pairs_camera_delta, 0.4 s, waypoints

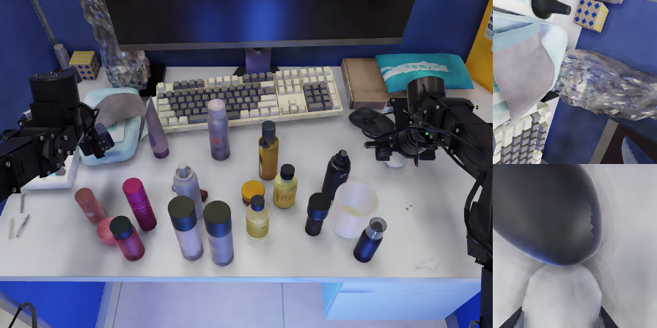R 328 -21 886, 1 23 97, 100 -1 -1, 49. L -306 -115 779, -14 -39 91, -30 -86 -42, 87. Camera 710, -1 -60 -80

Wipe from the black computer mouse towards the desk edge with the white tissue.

R: position x=+1 y=+8 z=-2 rotation rx=-0.3 ry=+0.0 rz=+0.0 grip=-42 | L: position x=+0 y=+0 z=+0 grip=+1
